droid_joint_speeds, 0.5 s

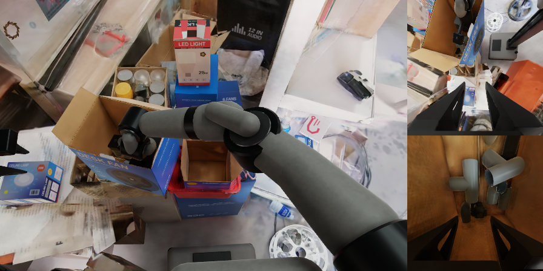R joints -76 -27 -97 -51 94 60 3, 352 191 298, 2 4 -100, 93 -37 0, 65. L joints -94 103 -91 -92 28 -26 -75, 275 419 526, 18 -41 -89, -98 -6 -17, 40. Camera 44 49 1023, 48 -3 -87, -5 -100 0

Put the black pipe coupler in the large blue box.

[-0.57, 0.49, 0.39, -0.57, 0.03, 0.10, -0.36, 0.33, 0.00, 0.00, 0.00, 0.00, 0.00, 0.00, 0.00, 0.55]
